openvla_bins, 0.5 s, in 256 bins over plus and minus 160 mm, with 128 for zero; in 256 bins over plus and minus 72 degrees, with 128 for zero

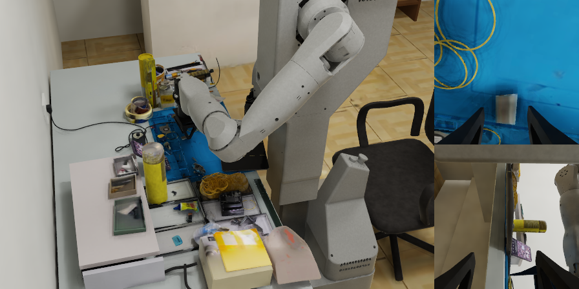R 128 -77 2234, -20 60 -77, 0 -79 -61, 59. L -115 -41 2148, 0 79 61, 42 56 -72, 41. Camera 1299, 0 -79 -61

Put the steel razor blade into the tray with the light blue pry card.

128 128 128 128 128 128 168 128 134 132 128 128 128 115
